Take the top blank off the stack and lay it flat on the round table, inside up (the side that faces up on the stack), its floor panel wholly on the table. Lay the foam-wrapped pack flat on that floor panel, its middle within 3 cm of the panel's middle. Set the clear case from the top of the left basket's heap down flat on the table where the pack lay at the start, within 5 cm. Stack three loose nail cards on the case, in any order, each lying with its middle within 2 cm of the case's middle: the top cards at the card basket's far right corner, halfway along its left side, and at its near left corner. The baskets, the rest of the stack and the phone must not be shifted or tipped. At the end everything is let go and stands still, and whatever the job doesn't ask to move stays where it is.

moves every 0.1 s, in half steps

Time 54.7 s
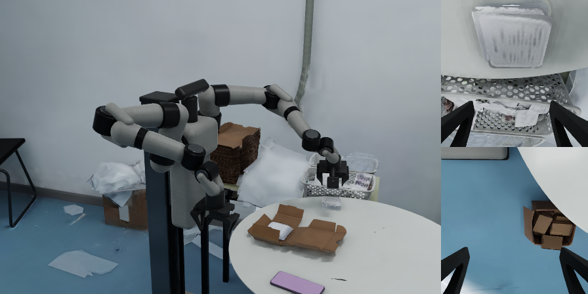C520 R496687573498600504588504453089e416606601 L609696687513593535402506521072e549619729

L493502638480512493505
L494506649479512491505
L490504646478512489505
L490502646478512489500
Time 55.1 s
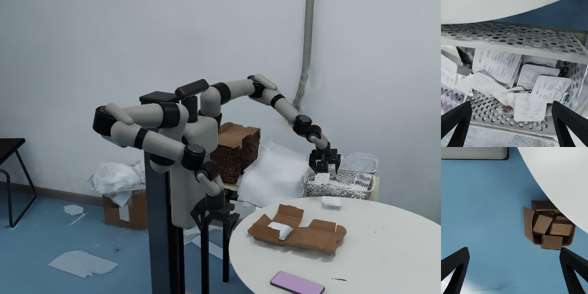C520 R496687573498600504588504453089e416606601 L610696715523595519406517528077e535614755

L491516630483510493500
L488532618486508496500
L485544578493504499500
L488546563
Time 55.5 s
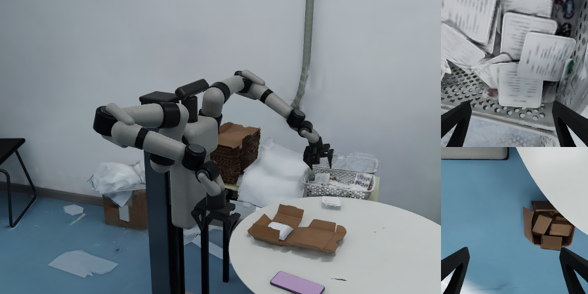C520 R497687573498600504589504454089e417606600 L609701735528595510408524531077e523612764

L494526531
L495514512
L496506502
L496506502
L495506503
L495506503
L496506502
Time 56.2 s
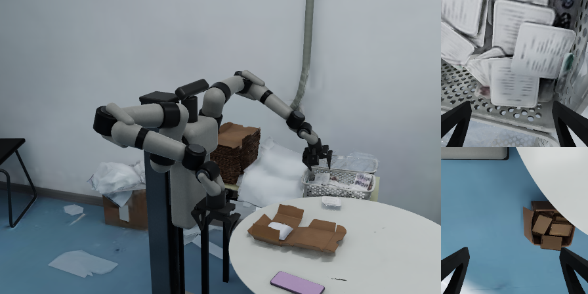C520 R497687573498600504589504454089e417606600 L608703737528596510408524531077e522613764

L496504502
hold
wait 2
L503514501500502500500
L507528501500506500500
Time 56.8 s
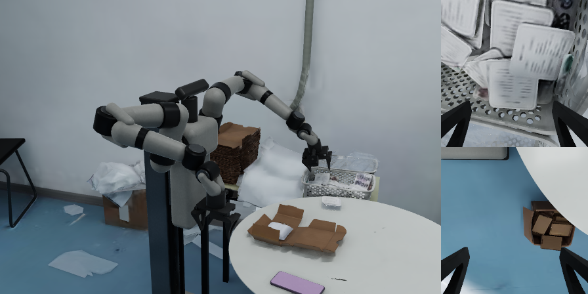C520 R497687573498600504589504454089e417606600 L608705738528596510408523531077e523613764

L512544505501506502500
L514554501501506502500
L514546497
L512534496
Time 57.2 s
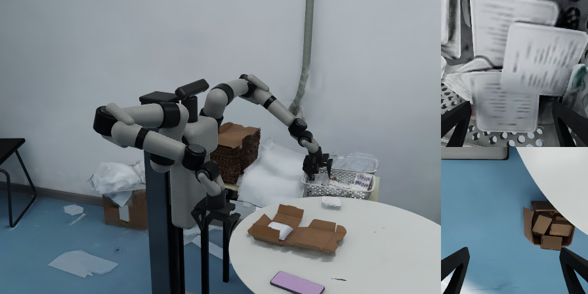C520 R497687573498600504589504454089e417606600 L609713740526596510408522533077e527616763

L512518496
L505514497
L503508496500502500476
L503506496500502500476
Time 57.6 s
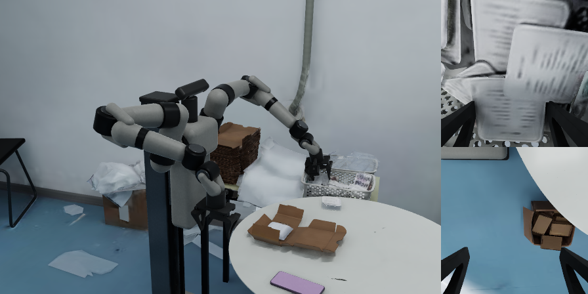C520 R497687573498600504589504454089e417606600 L611715739527596509409523533065e529617762

L505502497500502500486
L502504499501500502492
L501504497501500502492
L501504497503500501492
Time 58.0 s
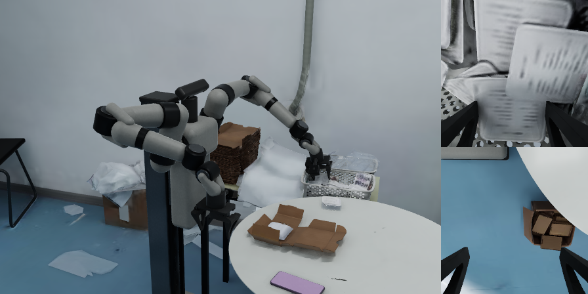C520 R497687573498600504589504454089e417606600 L611715739528596509409523534062e529617762

L500504496
L500504496
L498502496
L498502496
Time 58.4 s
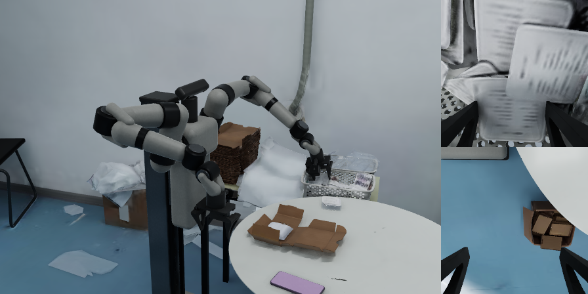C520 R497687573498600504589504454089e417606600 L612715739528596509409523534062e529618762

L498502496
L498504496
L498502496
L498502496
hold
L497482495498500501505
L495462491
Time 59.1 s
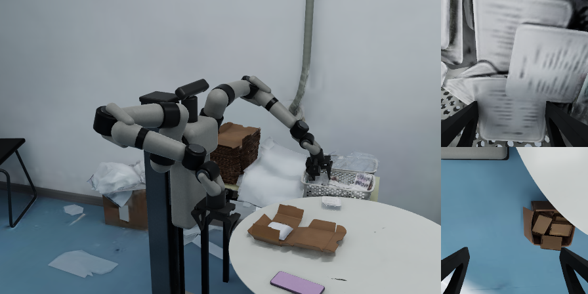C520 R497687573498600504589504454089e417606600 L611715739526596510408522534062e529617762

L496432484
L498408474
L495412453495500498500
L496424437490496503500
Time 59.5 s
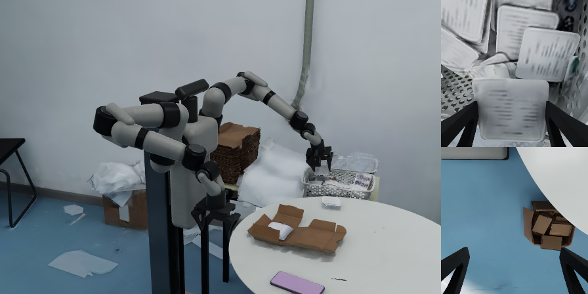C520 R497687573498600504589504454089e417606600 L610702734524597510407519532062e526614762

L495452394485494510500
L496476361481494515500
L489492336478496518500
L491492342478494518500
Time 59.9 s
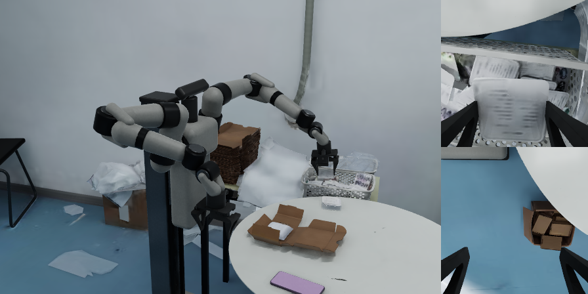C520 R497687573498600504589504454089e417606600 L609698708512599498404512525062e534615756

L493494350479492520500
L497494359481488519500e565544447
L498502381483490516500e556546452
L492518400486494516500
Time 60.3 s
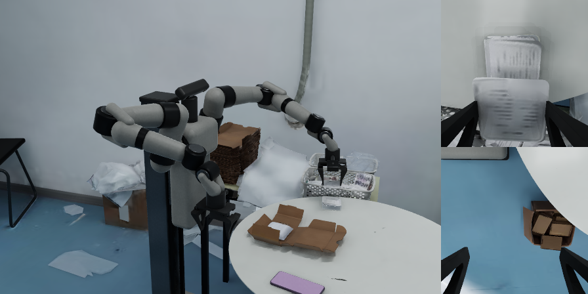C520 R497687573498600504589504454089e417606600 L608698681501599486402503519062e546623747

L493542449493494513500
L503546480496494502500
L506540499
L511534508
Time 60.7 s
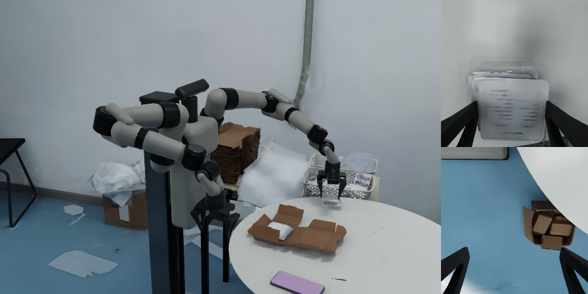C520 R497687573498600504589504454089e417606601 L606708675496599484401499517062e550629742

L510516506
L510502506
L510496506
L510494506
L510494506
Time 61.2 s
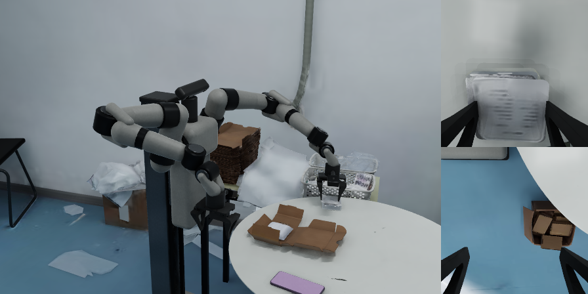C520 R497687573498600504589504454089e417606601 L606709675496599484401499516062e551630742

L510494506
L507496505
L506496503
L505496502
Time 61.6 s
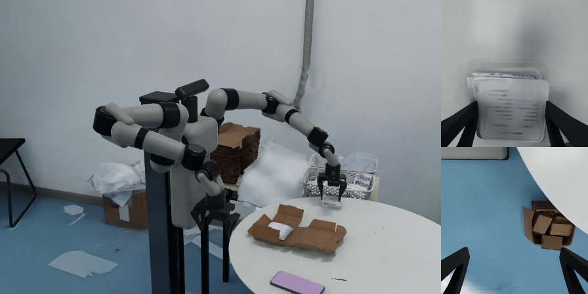C520 R497687573498600504589504454089e417606601 L607709675497599484401500516062e551630742

hold
hold
hold
L500498500500500500514
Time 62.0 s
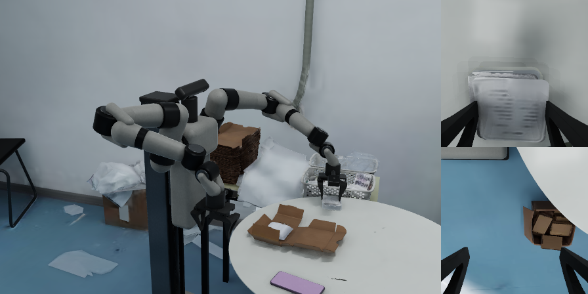C520 R497687573498600504589504454089e417606601 L607709675497599484401500516064e551629742

L500498500500500500514
L500476500500500500510
L500452500
L491412505511502499509
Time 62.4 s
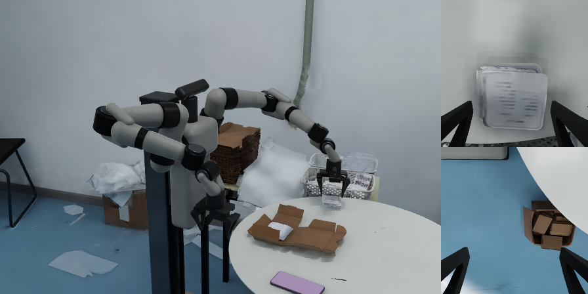C520 R497687573498600504589504454089e417606601 L608705676498599484401500516074e550628742

L480386504520502499509
L478396496522506495512
L474424489520508494508
L475470486513508500505
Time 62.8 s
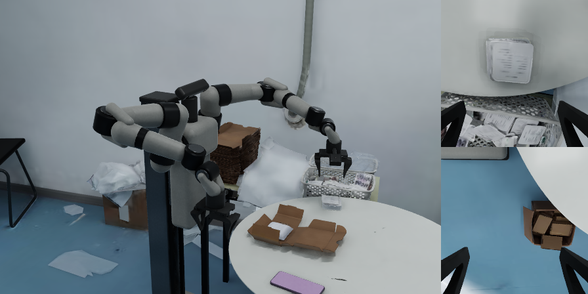C520 R497687573498600504589504454089e417606601 L606685679500600498401501514088e547617740

L481492485505506502500
L486502491
L488504495
L490502494
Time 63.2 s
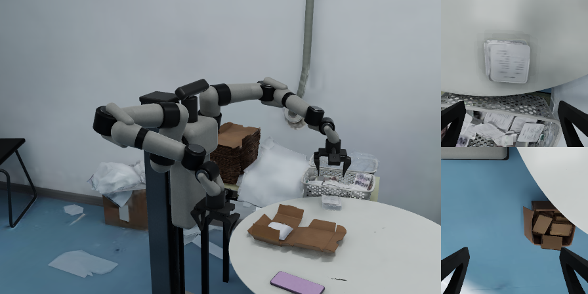C520 R497687573498600504589504454089e417606601 L605685678500600499401500514088e547616739

L488504495
L490502494
L493502495
L496500497
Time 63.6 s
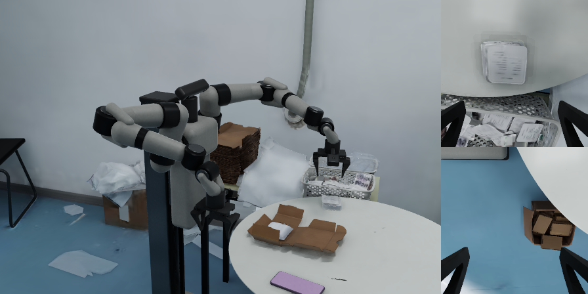C520 R497687573498600504589504454089e417606601 L605685677500600500401500515088e547616739

hold
hold
hold
hold
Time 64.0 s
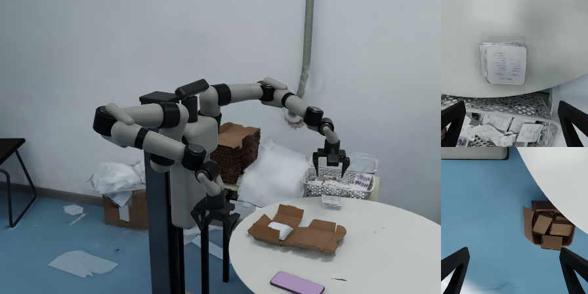C520 R497687573498600504589504454089e417606601 L604685677500600500401500516088e547616739

hold
hold
hold
hold
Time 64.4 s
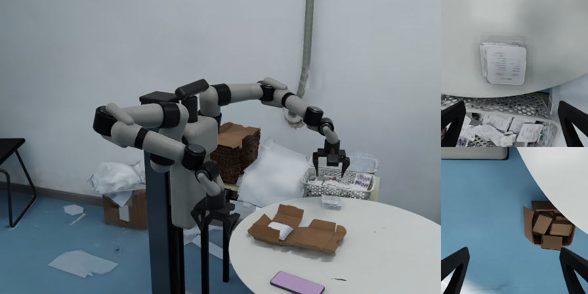C520 R497687573498600504589504454089e417606601 L604685677500600500401500516088e547616739

hold
hold
hold
hold
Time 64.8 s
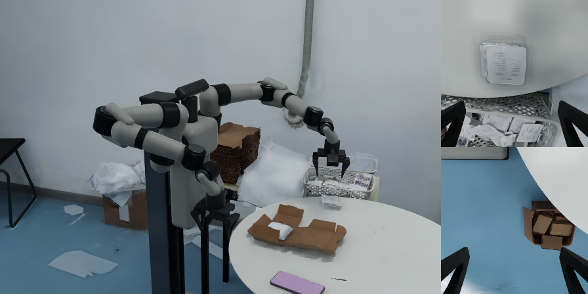C520 R497687573498600504589504454089e417606601 L604685677500600500401500516088e547616739

done
